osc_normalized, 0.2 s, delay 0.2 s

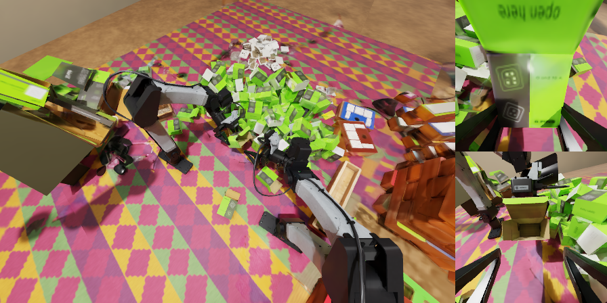R 213 -25 185, 11 95 -30, 97 -16 -16, 98. L 219 83 140, -21 -80 -56, -98 15 15, 68. Camera -87 -83 711, 37 24 -90, 54 -84 0

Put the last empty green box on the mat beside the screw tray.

[-0.069, -0.062, -0.059, -0.069, 0.300, -0.015, -1.00, 0.004, 0.147, 0.021, 0.121, 0.145, 0.244, -0.34]
